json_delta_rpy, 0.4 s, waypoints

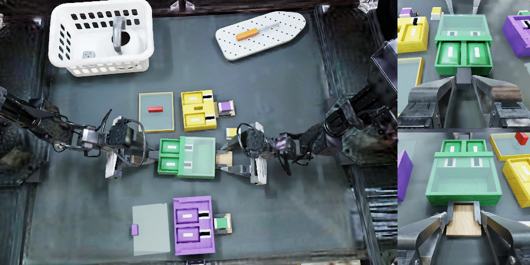R -58 -89 18, 7 84 -53, 100 -9 -1, 46. L -40 105 27, -9 -81 -58, -99 10 1, 21. Camera -279 -7 831, 34 -2 -94, -6 -100 0

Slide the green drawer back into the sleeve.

{"right": {"position": {"x": 0.0, "y": 0.1, "z": 0.0}, "rotation": {"roll": 0.2, "pitch": 0.2, "yaw": -0.1}, "grip": 0.00}, "left": {"position": {"x": 0.4, "y": -12.6, "z": -0.9}, "rotation": {"roll": 0.3, "pitch": -0.1, "yaw": 1.4}, "grip": 0.00}}
